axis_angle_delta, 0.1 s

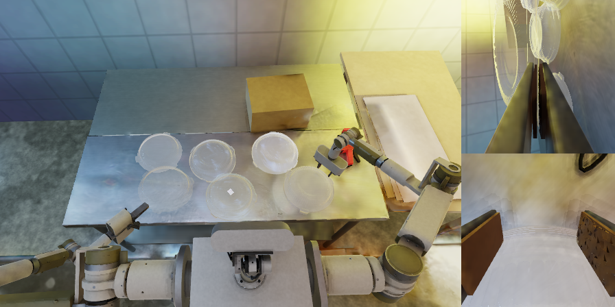R 544 -430 32, 7 -7 -99, -73 -68 0, 58. L 330 412 161, 76 -60 -26, -20 17 -96, 1. Camera -94 34 1317, 51 0 -86, -2 -100 -2

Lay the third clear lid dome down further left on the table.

right position: 0.0 0.0 0.0; gripper: 5.8
left position: 0.0 -0.1 -1.5; rotation: -0.06 -0.10 0.99 0.1; gripper: 0.0
